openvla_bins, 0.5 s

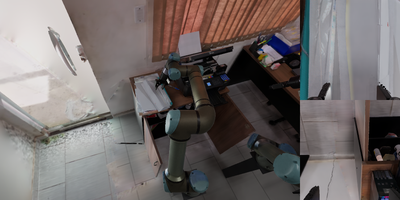R 823 -92 1020, -16 8 98, -96 23 -18, 88. L 74 -96 1267, -31 63 71, -85 15 -50, 62. Camera 1103, 1 -54 -84

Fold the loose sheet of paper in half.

128 128 128 128 128 128 255 134 129 22 191 141 126 255
